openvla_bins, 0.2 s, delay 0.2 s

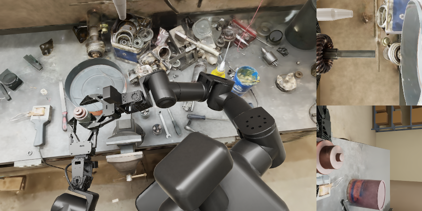R -307 35 774, -96 20 21, -11 -92 37, 74. L -298 35 798, -11 -92 38, -99 10 -5, 54. Camera 1001, 1 -37 -93

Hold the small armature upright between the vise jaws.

128 129 128 128 128 127 66 128 128 128 128 128 128 35
